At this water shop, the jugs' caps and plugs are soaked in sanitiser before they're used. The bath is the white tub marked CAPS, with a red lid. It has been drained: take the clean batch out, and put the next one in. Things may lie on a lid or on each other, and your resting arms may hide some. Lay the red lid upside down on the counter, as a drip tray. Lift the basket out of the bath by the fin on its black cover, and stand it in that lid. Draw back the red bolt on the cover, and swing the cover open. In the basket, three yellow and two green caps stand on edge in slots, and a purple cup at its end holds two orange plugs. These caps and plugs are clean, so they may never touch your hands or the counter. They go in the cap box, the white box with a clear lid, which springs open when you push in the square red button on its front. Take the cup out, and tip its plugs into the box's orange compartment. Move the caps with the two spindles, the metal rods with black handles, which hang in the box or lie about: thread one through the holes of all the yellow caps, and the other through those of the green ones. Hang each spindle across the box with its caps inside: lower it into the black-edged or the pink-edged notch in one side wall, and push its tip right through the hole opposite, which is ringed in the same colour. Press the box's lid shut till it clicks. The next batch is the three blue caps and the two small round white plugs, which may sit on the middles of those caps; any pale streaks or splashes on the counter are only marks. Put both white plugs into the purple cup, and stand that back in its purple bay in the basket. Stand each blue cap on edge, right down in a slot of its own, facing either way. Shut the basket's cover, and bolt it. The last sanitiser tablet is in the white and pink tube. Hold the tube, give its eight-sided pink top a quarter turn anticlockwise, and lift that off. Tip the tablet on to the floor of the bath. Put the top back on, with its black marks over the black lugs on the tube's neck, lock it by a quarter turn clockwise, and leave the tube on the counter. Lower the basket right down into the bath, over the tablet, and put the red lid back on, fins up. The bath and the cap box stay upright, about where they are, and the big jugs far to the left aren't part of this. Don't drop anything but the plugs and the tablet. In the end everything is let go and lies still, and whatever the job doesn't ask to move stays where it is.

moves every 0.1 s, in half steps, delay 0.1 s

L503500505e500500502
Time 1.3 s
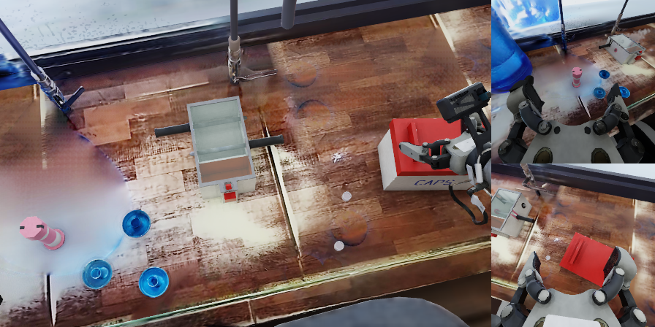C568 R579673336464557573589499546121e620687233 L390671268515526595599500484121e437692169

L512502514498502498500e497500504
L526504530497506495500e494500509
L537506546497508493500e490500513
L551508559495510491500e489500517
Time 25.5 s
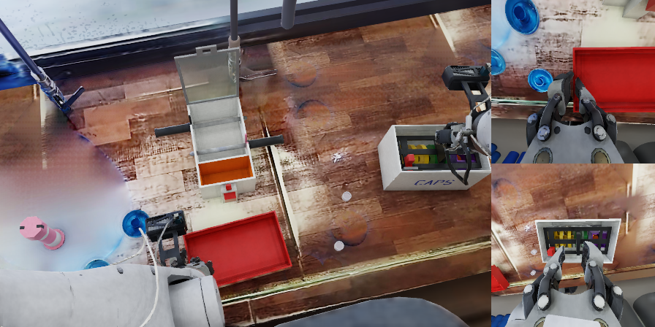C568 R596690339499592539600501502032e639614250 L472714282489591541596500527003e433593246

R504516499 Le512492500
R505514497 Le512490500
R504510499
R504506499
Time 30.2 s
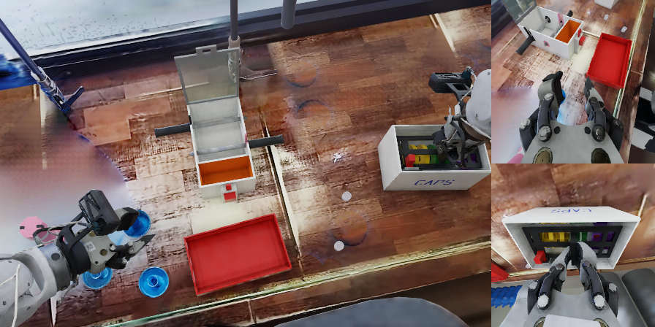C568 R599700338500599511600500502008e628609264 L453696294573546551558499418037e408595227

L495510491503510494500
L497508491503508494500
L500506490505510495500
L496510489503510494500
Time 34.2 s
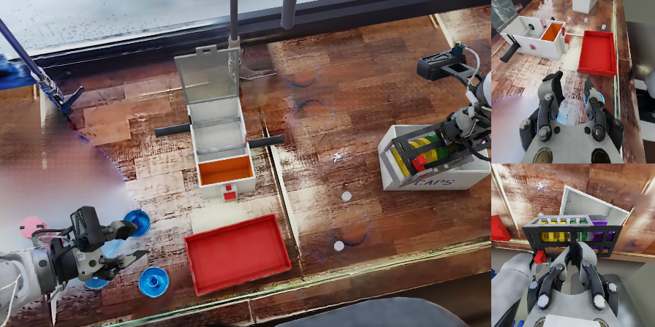C568 R584672327496599509589500545008e626594255 L452700290583538540543500410037e405605229

R451500464500460500492
R451498464500460500492e489482494
R451498466500460500492e487478494
R455498466500460498492
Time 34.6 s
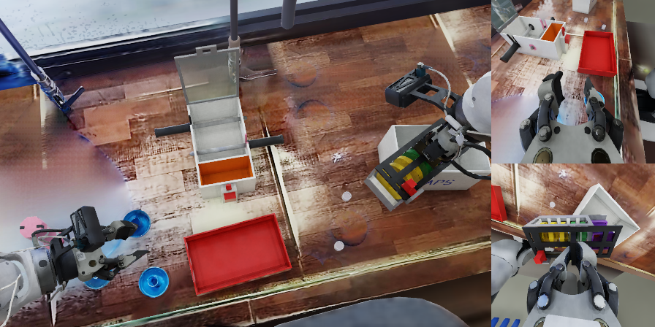C568 R575672320493599507573500568008e625592254 L452700290583538540543500410037e405605229

R455502466500460498492
R450502468500460500492
R452504470500460500492
R454508472500460500492e481486505
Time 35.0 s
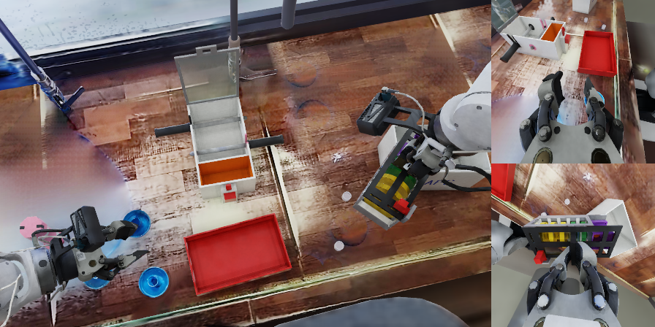C568 R565672314491599505551500586008e622589255 L452700290583538540543500410037e405605229

R456510473500460500492e478484509
R459512475500460498492
R459512477500460498492
R457512477498460500492
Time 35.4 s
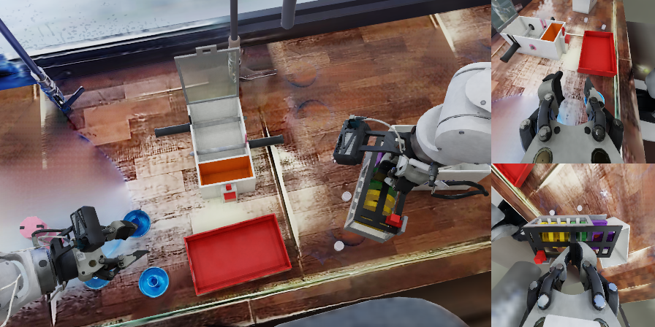C568 R557674310490599503524499597008e619588257 L452700290583538540543500410037e405605229

R457512477498460500492
R457512477500460500492
R455512475500458500492
R455512475498458500492
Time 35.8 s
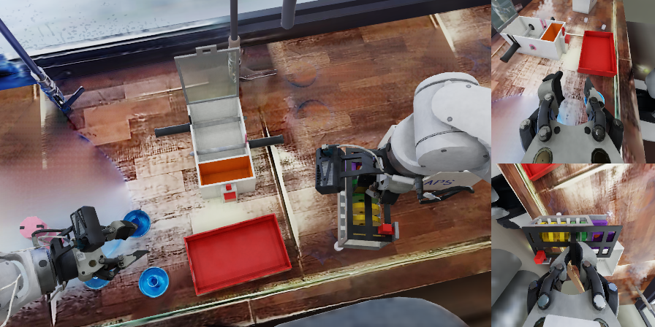C568 R550676306489599501498499600008e615588260 L452700290583538540543500410037e405605229

R457514477498460500492
R457514479500460500492
R456512481500460500492
R457512479500460500492
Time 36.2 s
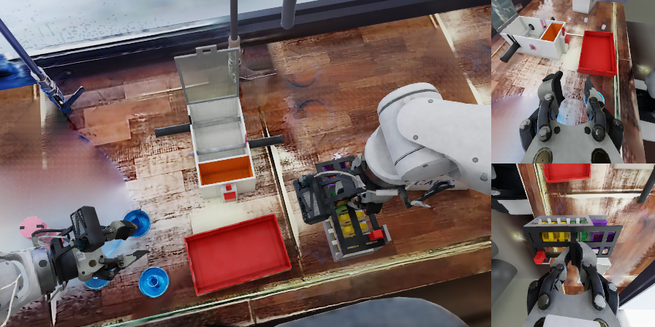C568 R541678301490599497466499594008e610589265 L452700290583538540543500410037e405605229

R458512483500460500492
R458512483498460500492
R458512485498462500492
R458514485500462500492
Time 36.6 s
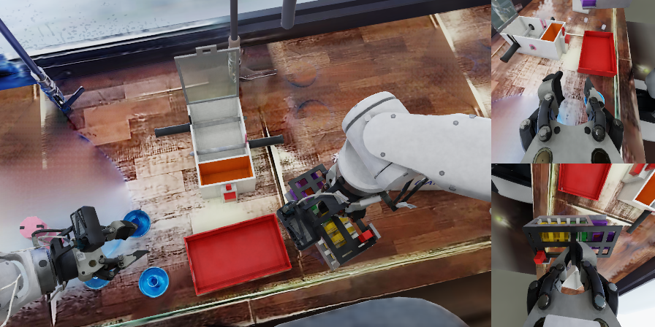C568 R533680299492600495441499581008e605591269 L452700290583538540543500410037e405605229

R458514485500460500492
R458512483498460500492
R456512485498460502492
R467510491501458496492e374408452
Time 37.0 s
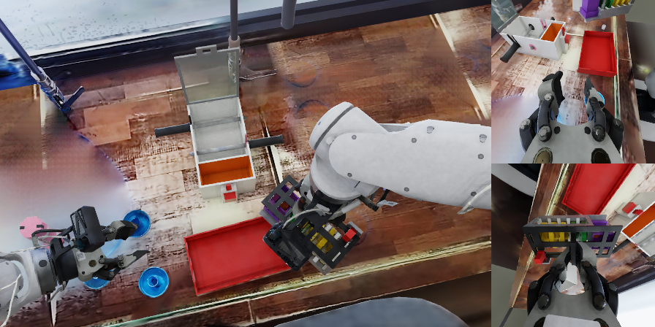C568 R525682295490599491424498565008e596588270 L452700290583538540543500410037e405605229

R470510495503456494492e396444469
R465512490503454494492e421478487
R463512490503458496492
R457512487500460498492
